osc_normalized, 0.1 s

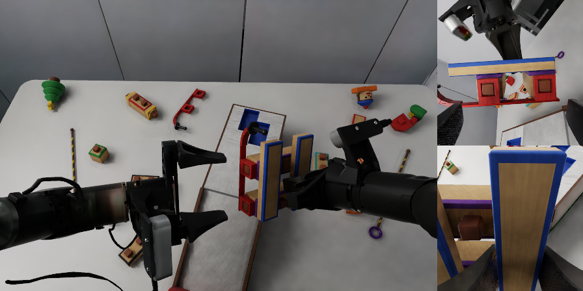R 226 -123 204, 51 52 -69, 44 -84 -31, 31. L 198 10 227, 26 -95 -16, -58 -2 -81, 93. Camera -35 5 665, 58 1 -81, 1 -100 0

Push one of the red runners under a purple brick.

[0.000, 0.000, 0.000, 0.000, 0.000, 0.000, 0.62, 0.000, 0.000, 0.000, 0.000, 0.000, 0.000, -1.00]
